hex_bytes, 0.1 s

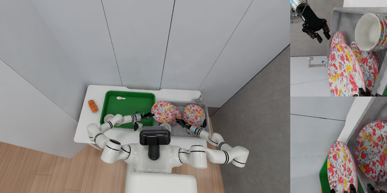R 275 1247 412, -67 44 60, 33 90 -30, 26. L 73 1275 472, 86 41 29, -38 91 -16, 2. Camera 1435, 0 89 46, 100 0 0

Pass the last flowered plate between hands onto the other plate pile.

8057FF7F68008008008967F680B7FD7FE7F27FDFFF
